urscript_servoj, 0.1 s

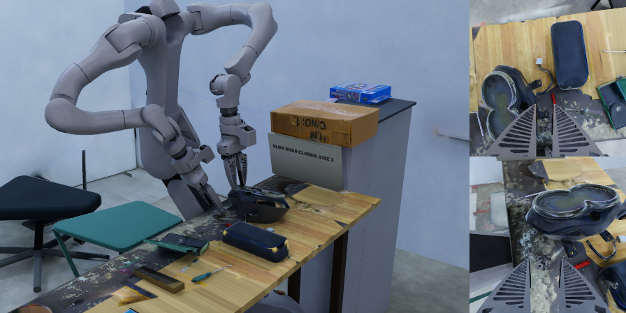R joints -131 -45 -9 -150 -5 -57 27, 230 -109 61, 32 39 -86, 83 -55 6, 56. L joints -15 -5 120 -100 -171 9 59, 329 -134 157, 13 -1 -99, -43 -90 -5, 28. Camera 882 -1666 849, -33 88 -34, 94 35 0
servoj([-2.2783, -0.7811, -0.1638, -2.6094, -0.0832, -0.9943, 0.4700]) # right
rq_move(135) # right
servoj([-0.2640, -0.0934, 2.0975, -1.7485, -2.9880, 0.1497, 1.0324]) # left
rq_move(195) # left

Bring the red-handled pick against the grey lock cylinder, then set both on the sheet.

servoj([-2.2793, -0.7800, -0.1658, -2.6091, -0.0857, -0.9953, 0.4661]) # right
rq_move(136) # right
servoj([-0.2210, -0.1497, 2.0956, -1.6626, -3.0235, 0.1317, 1.0613]) # left
rq_move(197) # left
